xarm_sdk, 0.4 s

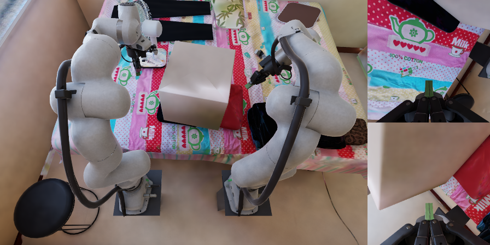R 432 -300 318, -29 68 -67, 31 -59 -74, 0. L 534 278 291, -23 4 -97, -92 -34 20, 0. Camera -195 35 1133, 45 -1 -89, 0 -100 1
right.set_servo_cartesian([432.1, -299.8, 318.3, -132.0, -2.0, 25.1])
right.set_gripper_position(0)
left.set_servo_cartesian([533.6, 277.8, 290.9, 168.1, 6.5, -70.8])
left.set_gripper_position(0)

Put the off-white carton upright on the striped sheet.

right.set_servo_cartesian([444.6, -295.0, 317.3, -120.0, -8.0, 26.6])
right.set_gripper_position(2)
left.set_servo_cartesian([524.7, 255.1, 296.9, 152.1, 0.6, -57.4])
